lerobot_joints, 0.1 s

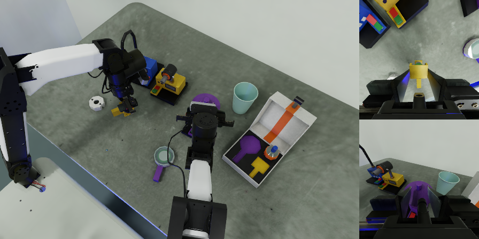R joints 29 110 63 29 0 0, 492 -46 133, 83 44 -34, 46 -89 0, 39. L joints -18 112 95 -71 -1 9, 359 189 82, -2 1 -100, -45 -89 0, 44. Camera 80 -241 821, 40 29 -87, 59 -81 0
{"right_j1.pos": 28.7, "right_j2.pos": 109.8, "right_j3.pos": 63.3, "right_j4.pos": 28.7, "right_j5.pos": 0.3, "right_j6.pos": 0.0, "right_grip.pos": 45, "left_j1.pos": -17.9, "left_j2.pos": 112.3, "left_j3.pos": 94.8, "left_j4.pos": -71.4, "left_j5.pos": -0.6, "left_j6.pos": 9.4, "left_grip.pos": 50}

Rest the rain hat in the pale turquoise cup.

{"right_j1.pos": 28.9, "right_j2.pos": 114.0, "right_j3.pos": 67.9, "right_j4.pos": 28.1, "right_j5.pos": 0.8, "right_j6.pos": 0.7, "right_grip.pos": 43, "left_j1.pos": -17.9, "left_j2.pos": 112.3, "left_j3.pos": 94.8, "left_j4.pos": -71.4, "left_j5.pos": -0.6, "left_j6.pos": 9.4, "left_grip.pos": 37}
